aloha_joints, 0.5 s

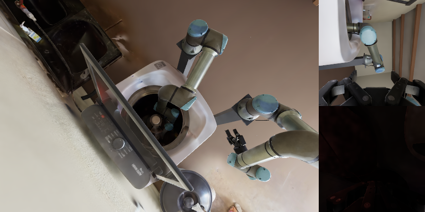R joints 113 13 67 -131 -112 -209, 353 -119 26, -39 -57 -72, 86 -51 -6, 0. L joints 115 -58 126 -65 -142 -80, 213 319 666, -21 -98 5, -11 7 99, 88. Camera 607 87 1806, -11 -14 -98, -79 61 0
[2.010, -1.011, 2.204, -1.140, -2.486, -1.389, 1.00, 1.966, 0.224, 1.175, -2.285, -1.952, -3.645, 0.00]

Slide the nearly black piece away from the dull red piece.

[2.010, -1.011, 2.204, -1.140, -2.486, -1.389, 1.00, 1.968, 0.218, 1.169, -2.271, -1.908, -3.568, 0.00]
